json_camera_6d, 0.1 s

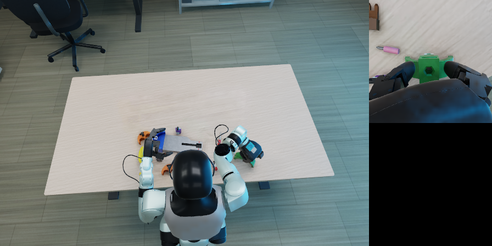R 331 150 1072, 11 34 93, 88 41 -25, 44, tips -13 55 128, -13 107 126, -47 42 56. L -76 81 959, 94 -28 19, -30 -95 7, 94, tips 19 25 124, 20 135 130, 46 40 54. Camera 1105, -2 -47 -88
{"right": {"position": [0.331, 0.150, 1.072], "rotation": [0.464, -0.848, 0.256, 0.879, 0.405, -0.251], "gripper": 0.044, "thumb": [-0.013, 0.055, 0.128], "index": [-0.013, 0.107, 0.126], "middle": [-0.047, 0.042, 0.056]}, "left": {"position": [-0.076, 0.081, 0.959], "rotation": [-0.161, 0.121, 0.980, -0.299, -0.952, 0.069], "gripper": 0.094, "thumb": [0.019, 0.025, 0.124], "index": [0.020, 0.135, 0.130], "middle": [0.046, 0.040, 0.054]}}

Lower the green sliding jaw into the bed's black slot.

{"right": {"position": [0.330, 0.152, 1.083], "rotation": [0.467, -0.847, 0.254, 0.878, 0.412, -0.242], "gripper": 0.050, "thumb": [-0.013, 0.055, 0.128], "index": [-0.013, 0.106, 0.126], "middle": [-0.047, 0.042, 0.055]}, "left": {"position": [-0.077, 0.081, 0.959], "rotation": [-0.161, 0.121, 0.979, -0.299, -0.952, 0.068], "gripper": 0.094, "thumb": [0.019, 0.025, 0.124], "index": [0.020, 0.135, 0.130], "middle": [0.046, 0.040, 0.054]}}
